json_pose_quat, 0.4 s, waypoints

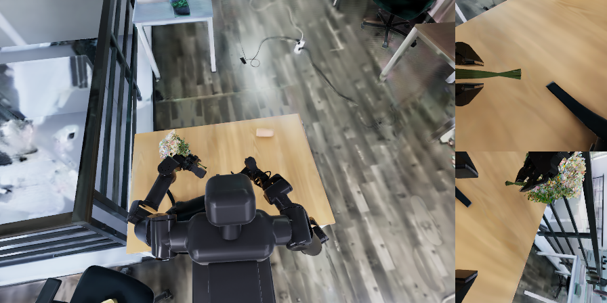R 438 -66 207, 67 59 -45, 65 -76 -2, 107. L 510 168 127, 39 -32 -86, -65 56 -50, 22. Camera -156 6 1469, 48 -2 -88, -6 -100 -1
{"right": {"position": [0.438, -0.066, 0.207], "rotation": [0.190, -0.800, -0.293, -0.488], "gripper": 0.107}, "left": {"position": [0.510, 0.168, 0.127], "rotation": [0.115, -0.404, 0.877, -0.234], "gripper": 0.022}}

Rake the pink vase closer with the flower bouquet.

{"right": {"position": [0.468, -0.029, 0.189], "rotation": [0.202, -0.786, -0.317, -0.491]}, "left": {"position": [0.534, 0.104, 0.148], "rotation": [0.072, -0.380, 0.885, -0.259], "gripper": 0.000}}
